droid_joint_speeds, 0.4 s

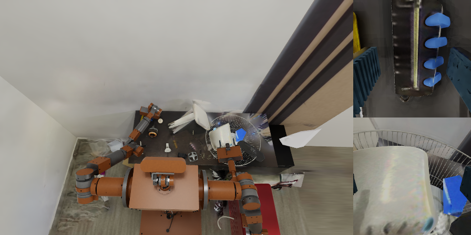R joints 68 -71 -83 -118 12 30 -8, 384 -402 150, 93 -3 -37, 9 -96 28, 88. L joints -127 -109 113 -49 14 85 -20, 631 198 33, 20 16 -97, -16 -97 -19, 55. Camera -107 -49 1444, 46 1 -89, 3 -100 0

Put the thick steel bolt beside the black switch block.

[0.00, 0.00, 0.00, 0.00, 0.00, 0.00, 0.00, 0.00, 0.33, -0.16, 0.20, -0.91, 0.12, 0.37, 0.15, 0.38]
